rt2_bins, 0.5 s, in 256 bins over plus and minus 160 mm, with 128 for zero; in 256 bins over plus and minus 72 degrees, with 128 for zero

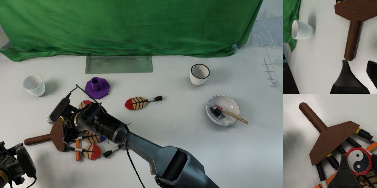R 338 241 64, 25 49 -84, 90 -44 1, 41. L 247 394 64, 76 -1 -65, -63 -29 -73, 34. Camera 12 15 824, 51 -2 -86, -1 -100 2

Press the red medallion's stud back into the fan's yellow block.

0 128 128 129 128 128 128 255 128 128 128 128 128 128 167
